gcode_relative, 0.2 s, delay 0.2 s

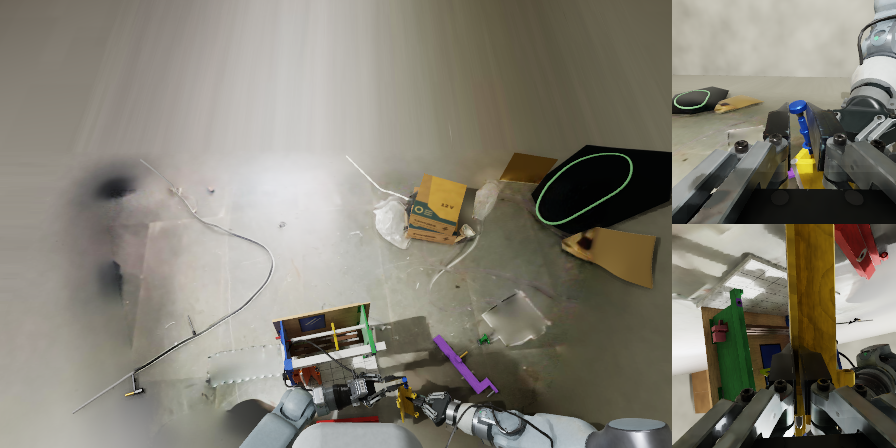R 276 -170 156, 36 79 -49, -86 49 14, 5. L 303 -145 254, 22 -97 11, -98 -22 0, 13. Camera 41 14 1564, 50 2 -87, 1 -100 -2

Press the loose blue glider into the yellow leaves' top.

T1 G91 G1 X-0.1 Y-0.3 Z-0.3 A0.0 B0.0 C0.0 S0.0
T2 G91 G1 X-0.3 Y0.3 Z-0.1 A0.0 B0.0 C0.0 S0.0
